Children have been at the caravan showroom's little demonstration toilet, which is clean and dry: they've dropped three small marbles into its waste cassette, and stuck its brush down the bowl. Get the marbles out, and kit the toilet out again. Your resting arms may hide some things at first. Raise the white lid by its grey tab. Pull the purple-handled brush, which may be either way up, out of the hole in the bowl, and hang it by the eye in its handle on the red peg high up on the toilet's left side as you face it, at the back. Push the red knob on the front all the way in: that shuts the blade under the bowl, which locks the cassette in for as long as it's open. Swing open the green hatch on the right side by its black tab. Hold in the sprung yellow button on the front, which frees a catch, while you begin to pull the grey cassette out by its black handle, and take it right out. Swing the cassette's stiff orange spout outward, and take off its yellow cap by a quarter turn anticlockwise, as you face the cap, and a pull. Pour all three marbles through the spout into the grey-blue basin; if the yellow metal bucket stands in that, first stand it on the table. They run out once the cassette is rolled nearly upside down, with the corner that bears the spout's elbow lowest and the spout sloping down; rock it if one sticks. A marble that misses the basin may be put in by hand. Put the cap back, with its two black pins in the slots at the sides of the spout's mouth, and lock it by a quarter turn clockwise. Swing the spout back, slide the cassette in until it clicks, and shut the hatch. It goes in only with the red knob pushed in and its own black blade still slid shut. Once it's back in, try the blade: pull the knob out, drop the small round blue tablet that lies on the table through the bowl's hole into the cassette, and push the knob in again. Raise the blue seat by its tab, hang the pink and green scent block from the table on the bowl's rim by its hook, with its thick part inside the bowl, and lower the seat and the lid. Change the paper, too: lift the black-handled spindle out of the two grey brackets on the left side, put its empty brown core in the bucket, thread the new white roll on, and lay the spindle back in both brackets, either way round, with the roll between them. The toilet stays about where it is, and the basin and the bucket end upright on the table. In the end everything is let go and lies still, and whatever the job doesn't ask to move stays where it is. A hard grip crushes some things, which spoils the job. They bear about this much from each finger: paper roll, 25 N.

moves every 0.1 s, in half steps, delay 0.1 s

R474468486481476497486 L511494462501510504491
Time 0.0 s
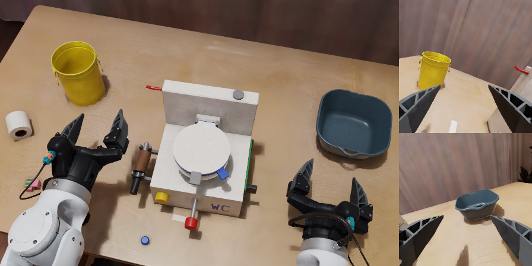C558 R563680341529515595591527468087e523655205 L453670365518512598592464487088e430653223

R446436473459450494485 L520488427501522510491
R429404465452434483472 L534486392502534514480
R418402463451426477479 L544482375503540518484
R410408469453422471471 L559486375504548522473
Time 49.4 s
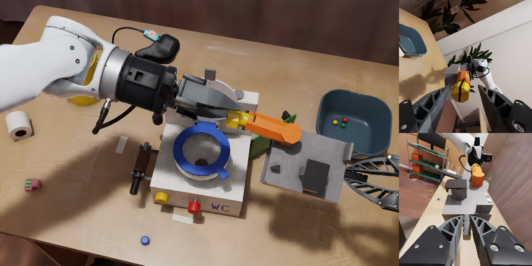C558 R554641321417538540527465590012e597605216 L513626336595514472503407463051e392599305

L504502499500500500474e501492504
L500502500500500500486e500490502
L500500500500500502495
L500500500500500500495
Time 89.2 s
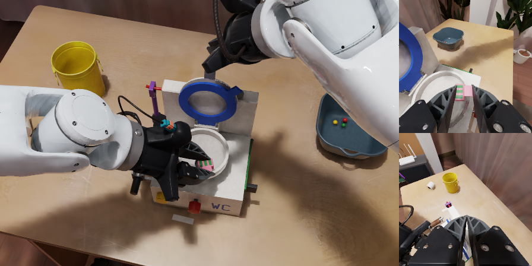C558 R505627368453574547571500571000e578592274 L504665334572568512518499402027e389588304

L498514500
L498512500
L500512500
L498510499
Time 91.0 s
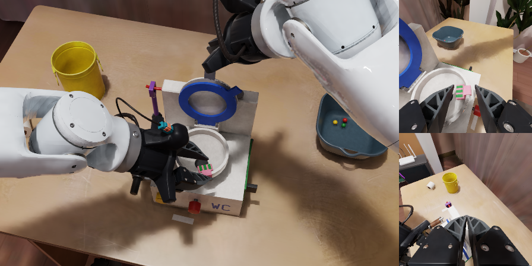C558 R505627368453574547571500571000e578592274 L502664333572568511517499401040e386587302

L415414507504508484500
L398416503505514480500
L382428506503512479500
L380434508503512479500
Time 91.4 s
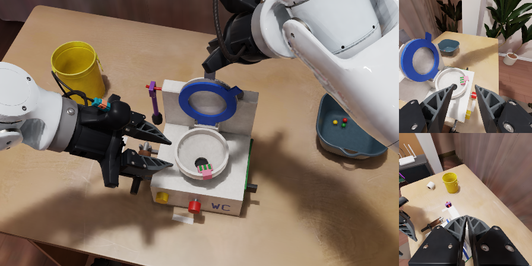C558 R505627368453574547571500571000e578592274 L484647333581559505506499400040e372584286

L372446510501510479500
L369452511501510479500
L389468512502508483500
L410480511503506487500
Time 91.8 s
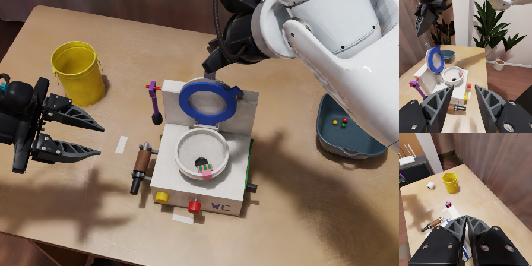C558 R505627368453574547571500571000e578592274 L462637332588547496496499400040e364585270

L452490506500502494500
L484498508
hold
hold
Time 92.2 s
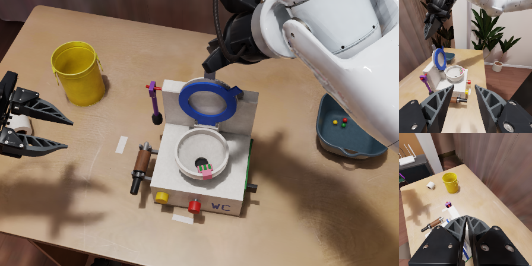C558 R505627368453574547571500571000e578592274 L450635334590542495494500400040e363586267

R501516512
R504532524
R501546512
R497552497e505496497
R492530461e522490480
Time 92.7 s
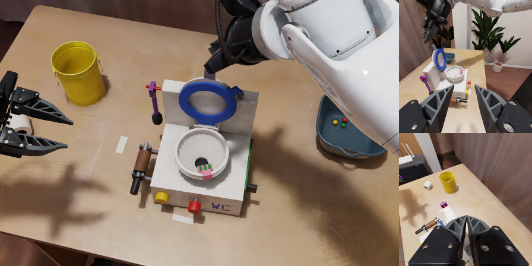C558 R506633371452574548571500570000e578593274 L450635334590542495494500400040e363586267

R493500432
R484488415
R478500407
R477522401e536502454
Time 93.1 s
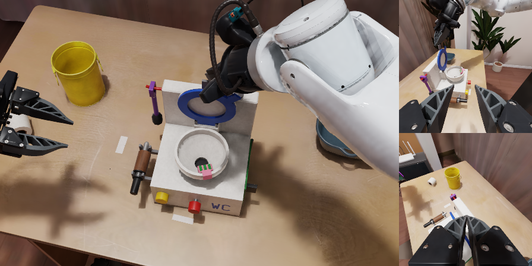C558 R504634358454574549572499570000e584593267 L451635334590542495494500400040e363586267

R477534403e534494454
R484554413
R484562422
R486580429
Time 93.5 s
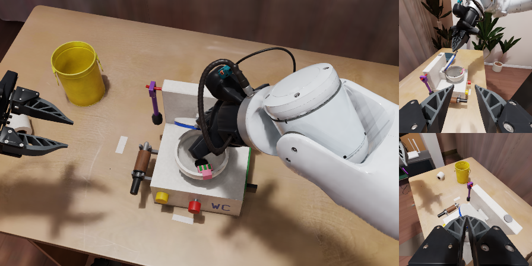C558 R500640341453574549571499570000e590595259 L451635334590542495494500400040e363586267

R488588439e510518475
R491582457e505514486
R494568470
R496546483
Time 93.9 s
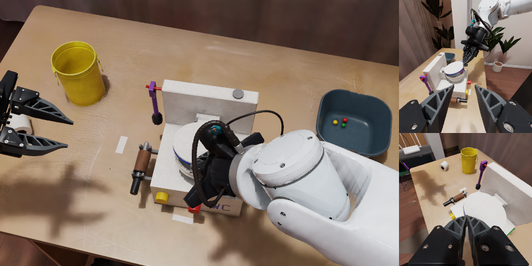C558 R499655331453574548571499570000e592598254 L451635334590542495494500400040e363586267

R497530488
R499522494
R499522494
R483498484496516507514
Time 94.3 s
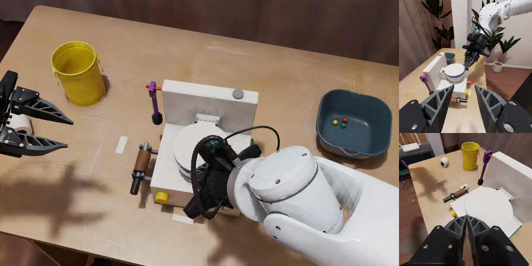C558 R498661330453574548571499570000e591601254 L451635334590542495494500400040e363586267

R468472471496532516507
R425490466497554530513
R397520471498574540508
R388562467496578549517
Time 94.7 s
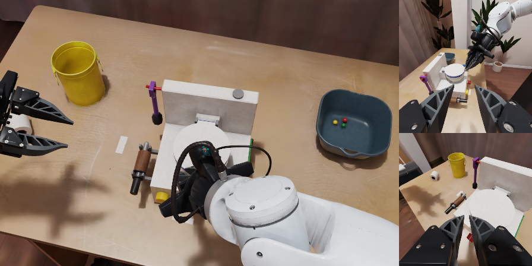C558 R494657329460569560587507549009e589606255 L451635334590542495494500400040e363586267

R394582472499576552512
R422594485499568544508
R437596489501556537500e387616463
R469560493501530518500e435566465
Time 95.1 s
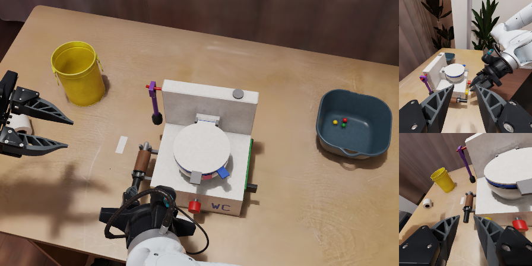C558 R474672327481554582590543493027e566634260 L451635334590542495494500400040e363586267

R486528487495506505500
hold
hold
hold
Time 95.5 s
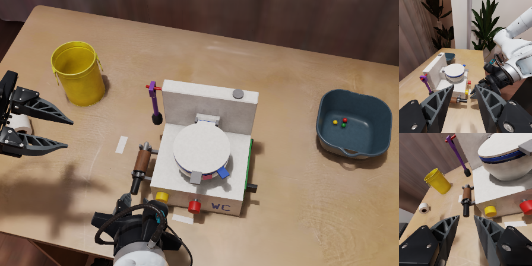C558 R471677326485554583587547485027e558641257 L451635334590542495494500400040e363586267

R496516526
R493528551498502500500
R495526553
R492518543
R498510523502500500479
